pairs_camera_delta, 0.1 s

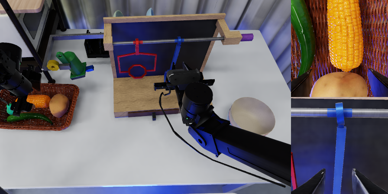R 103 -97 614, -10 -81 58, 99 -7 7, 28. L -385 2 697, -7 34 94, 9 -93 35, 61. Camera 699, 3 -55 -84

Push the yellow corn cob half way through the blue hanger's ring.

R: position x=+0 y=+0 z=+0 grip=+2 | L: position x=+0 y=-1 z=+4 rotation rx=-1.9 ry=+0.6 rz=-2.8 grip=+1
